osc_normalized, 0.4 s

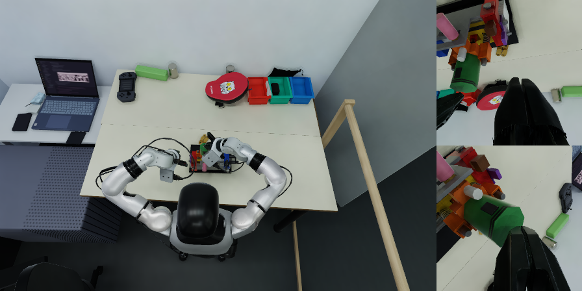R 329 9 220, 33 61 -72, 34 63 70, 0. L 266 114 240, 48 -12 -87, 24 97 0, 0. Camera -155 -40 1126, 48 0 -88, 3 -100 2

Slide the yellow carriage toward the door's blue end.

[-0.006, -0.016, 0.058, -0.001, 0.003, -0.003, 1.00, 0.030, -0.013, -0.039, -0.073, 0.051, 0.024, 1.00]
